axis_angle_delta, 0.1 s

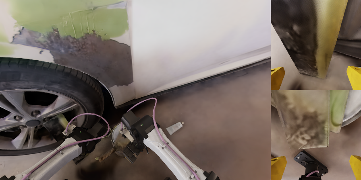R 169 -97 197, 2 2 -100, 72 -69 0, 94. L 217 219 150, 35 57 -75, 79 -60 -9, 94. Camera -43 -56 872, 65 -4 -76, -2 -100 3

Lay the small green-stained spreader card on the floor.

right position: -0.5 0.6 -0.7; rotation: -0.46 0.55 0.70 2.7
left position: -0.2 0.8 0.1; rotation: 0.90 0.12 0.42 3.3
